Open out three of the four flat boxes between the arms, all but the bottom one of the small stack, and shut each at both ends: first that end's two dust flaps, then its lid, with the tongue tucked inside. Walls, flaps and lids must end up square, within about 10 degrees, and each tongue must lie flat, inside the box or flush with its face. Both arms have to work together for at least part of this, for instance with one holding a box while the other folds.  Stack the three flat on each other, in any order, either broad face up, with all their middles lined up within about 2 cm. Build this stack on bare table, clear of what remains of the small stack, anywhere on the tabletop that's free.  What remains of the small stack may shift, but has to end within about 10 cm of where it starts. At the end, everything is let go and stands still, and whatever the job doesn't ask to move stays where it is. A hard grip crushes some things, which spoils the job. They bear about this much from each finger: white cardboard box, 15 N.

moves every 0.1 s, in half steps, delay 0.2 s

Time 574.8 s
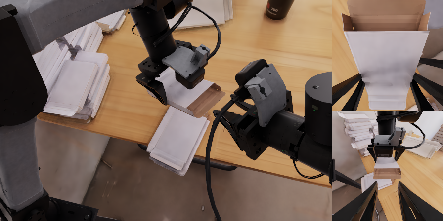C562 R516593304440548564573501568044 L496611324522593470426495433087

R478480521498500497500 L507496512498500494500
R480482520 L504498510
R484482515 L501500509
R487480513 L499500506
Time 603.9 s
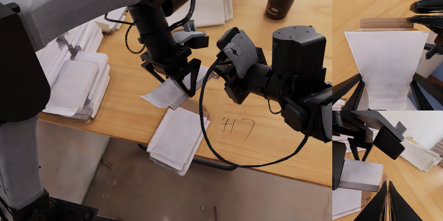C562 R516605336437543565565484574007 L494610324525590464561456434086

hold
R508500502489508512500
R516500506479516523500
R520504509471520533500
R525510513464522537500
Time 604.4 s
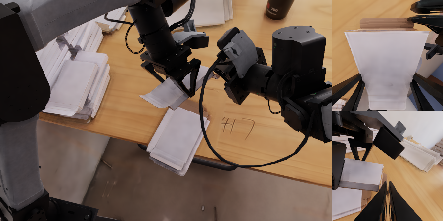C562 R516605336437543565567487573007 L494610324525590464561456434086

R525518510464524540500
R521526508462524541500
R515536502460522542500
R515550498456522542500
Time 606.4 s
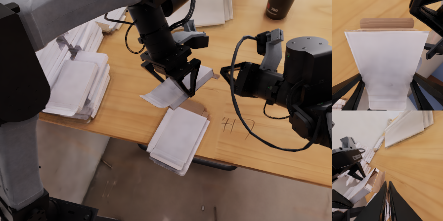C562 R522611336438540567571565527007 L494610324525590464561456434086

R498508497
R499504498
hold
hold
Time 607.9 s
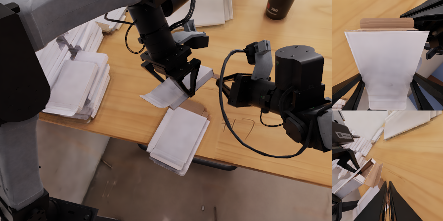C562 R520616333437545563575556534007 L494610324525590464561456434086

R496456517515498498500
R496458517515500498500
R499458517513500499500
R498458515513500499500
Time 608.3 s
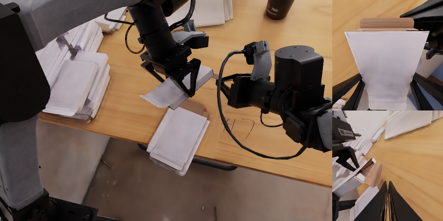C562 R520616333437545563576554537007 L494610324525590464561456434086

R499464513510500501500
R500476507507500500500
R499490503
hold
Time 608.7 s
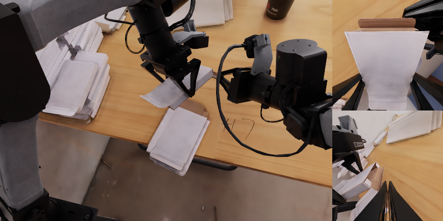C562 R519611335437542566576551540007 L494610324525590464561456434086

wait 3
R503504501493504507500
R507508500487508513500
R509514499482512521500
R511518498477516524500
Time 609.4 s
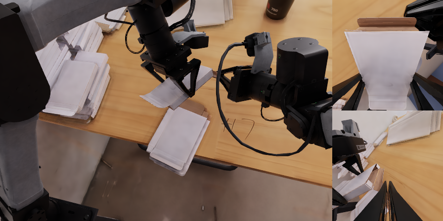C562 R519611335438542566576551540007 L494610324525590464561456434086

R510526494472516527500
R508530490476512522500
R508530490481508515500
R506534487485504510500
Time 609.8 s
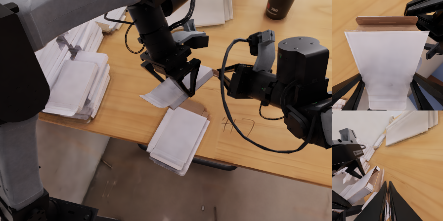C562 R520610336438540567573562530007 L494610324525590464561456434086

R506536487487502506500
R503536486489500505500
R503536486489500505500
R503536486489500502500
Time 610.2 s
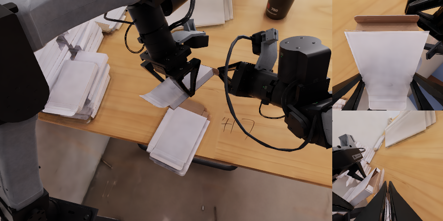C562 R520609336438539568572564528006 L494610324525590464561456434086

R502532489488500500500
R506524494493500500500
R503512498
R504508500
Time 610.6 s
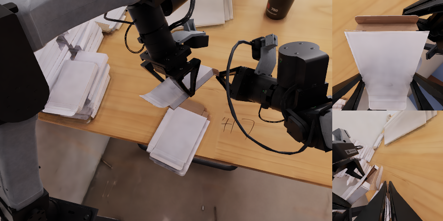C562 R520612335437541566570566526007 L494610324525590464561456434086

R503504501
hold
hold
hold
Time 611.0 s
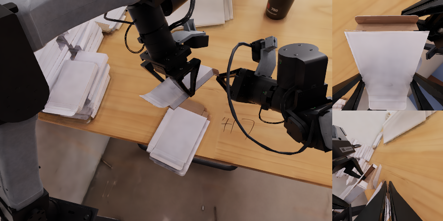C562 R520614334437541566570567525006 L494610324525590464561456434086

R505492508506496494500
R509486518511494488500
R507472526517488482500
R501452535524484478500
R490434537531482478500
R484426534534482479500
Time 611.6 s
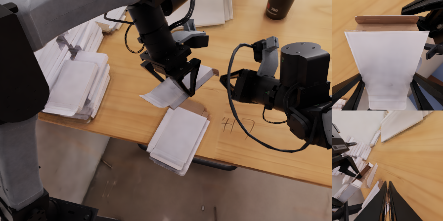C562 R522615335438545564573563526006 L494610324525590464561456434086

R476430522532484480506
R470428512531484482506
R474438504526490488500
R474442500523494492500
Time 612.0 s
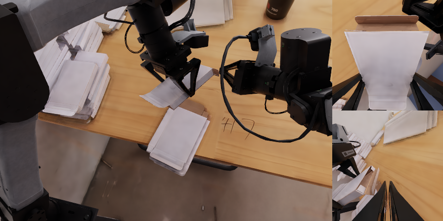C562 R522611338438546564577553536010 L494610324525590464561456434086

R481444503521496496500
R487452501518498498500
R489460498515498498500
R490466495513498499500
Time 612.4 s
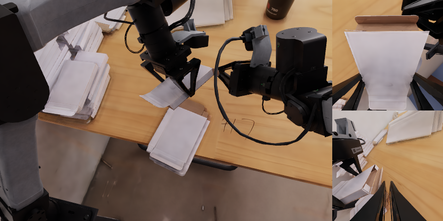C562 R519610337437546563577549541011 L494610324525590464561456434086

R489470490513498499500
R489472490513500499500
R489470493512500497500
R491466496511500498500
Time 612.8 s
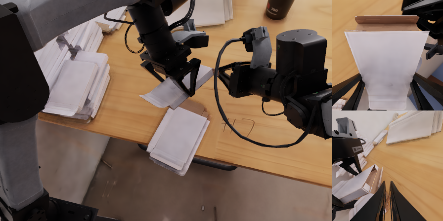C562 R519611337437545564577548542011 L494610324525590464561456434086

R490460499512498500500
R490460499512498500500
R490460499512498500500
R492460498512500500500
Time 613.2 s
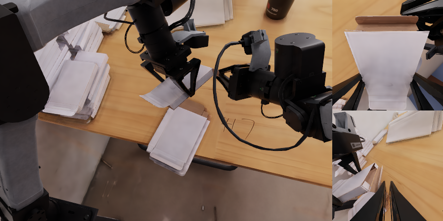C562 R519611336438545564577548542011 L494610324525590464561456434086

R490466499512498500500
R488476496507496500500
R484484494504494502500
R484486494502494503500
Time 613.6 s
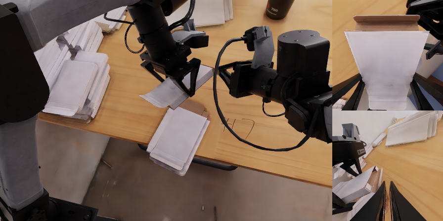C562 R520609337440544567579545541011 L494610324525590464561456434086

R486488492502492503500
R486490492502492503500
R486490492500492504500
R486492492500494504500
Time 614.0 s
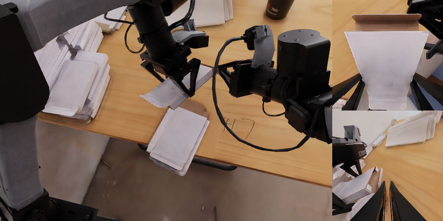C562 R520608337441544568580544541011 L494610324525590464560456433087

R487494494500494504500
R487494494499494503500
R487496494499494503500
R489496493499494503500
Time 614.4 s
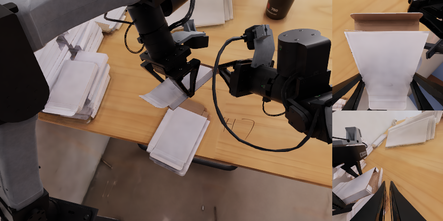C562 R520607337441543568580544542011 L494610323525590463560456433087

R490496495499494503500
R490496495499494503500
R490496495 L502500503
R491496496 L503500505
R491496496 L503500505
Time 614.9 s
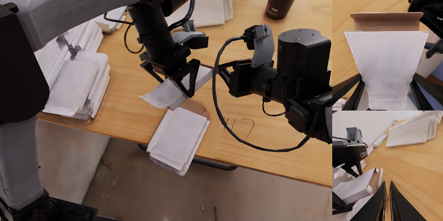C562 R520607337440543567579544542011 L494610323525590463561456434087

R492496498 L503500505
R493496497 L504500507
R493498497 L504500507
R493498497 L506500506
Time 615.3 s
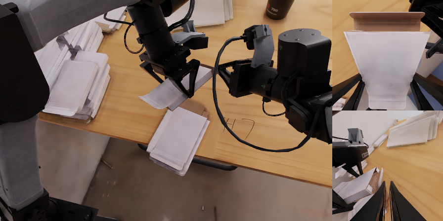C562 R520607337439543567579544543011 L494610323524590463561456434086

R494498499 L506500506
R494498499 L506500506
R494498499 L504500507
R494498499 L504500507
R494498499 L504500507
R494498499 L506500506
R494498499 L505500504
R500498500 L506500506
R506498498502496499500 L504500507
R518492495511490491505 L504500507
R526486493517484482505 L504500507
R525490491517486482500 L506500506
R537502495521492473507 L501496502
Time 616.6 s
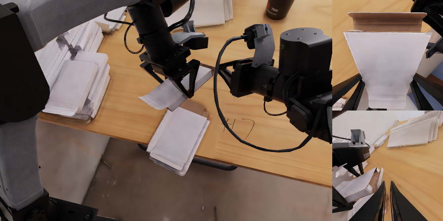C562 R519605336437541566577543548014 L494610323525590463560456434086

R558522506521500463507 L500490500
R561532514525504453507 L500490500
R558534520528506451505 L500490500
R557540526528510454500 L500490500
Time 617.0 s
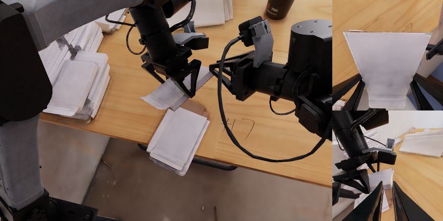C562 R515597330426536557567528569024 L494611324525590463562456435086

R555544527524514456500 L500490500
R556548528514520465500 L500490500
R561548532506524472500 L501490502
R566550536499530477500 L501492502
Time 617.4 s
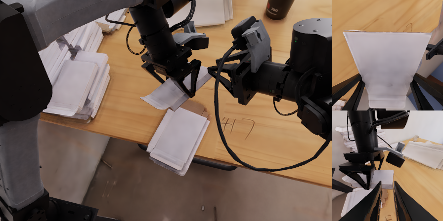C562 R514595329425535556563510577026 L494611324525590463562456435086

R566550536497532481500 L501492502
R566550536495532482500 L500492500
R566550536494532483500 L500492500
R557544535495530484500 L500492500
